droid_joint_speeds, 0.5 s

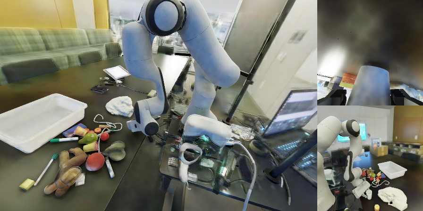R joints 31 46 -3 -144 -99 120 44, 324 8 40, 46 -74 -49, 77 61 -20, 51. Camera 99 640 587, 16 -83 -54, -95 -28 14

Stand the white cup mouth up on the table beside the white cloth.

[0.00, 0.00, 0.00, 0.00, 0.01, 0.00, 0.00, 0.36]
